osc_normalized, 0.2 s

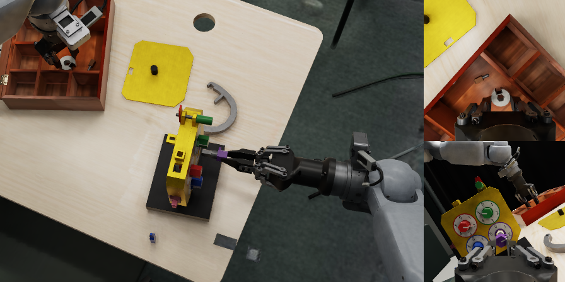R 449 151 81, -21 98 0, 85 18 -50, 18. L 535 546 19, 5 13 -99, -92 38 0, 33. Camera 108 33 1015, 35 15 -92, 40 -92 0

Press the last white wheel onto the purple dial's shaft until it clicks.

[0.000, 0.000, 0.000, 0.000, 0.000, 0.000, 1.00, -0.003, -0.002, 0.000, 0.000, 0.000, 0.000, 1.00]
